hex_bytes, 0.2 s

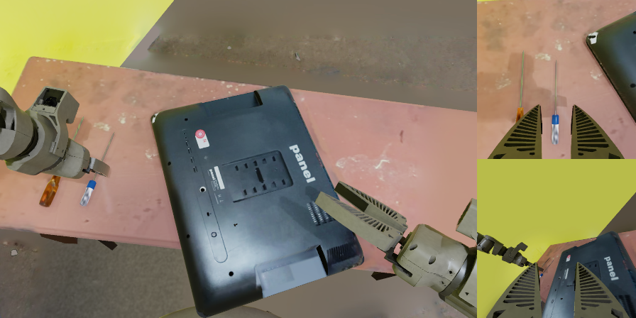R 183 489 176, -73 24 64, 62 63 47, 69. L -262 662 286, 5 97 24, 98 0 -18, 57. Camera 713, 6 90 43, 100 -7 0

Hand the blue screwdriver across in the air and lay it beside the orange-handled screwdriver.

80080080080080080069E80D8017327F77FB7FD7EF
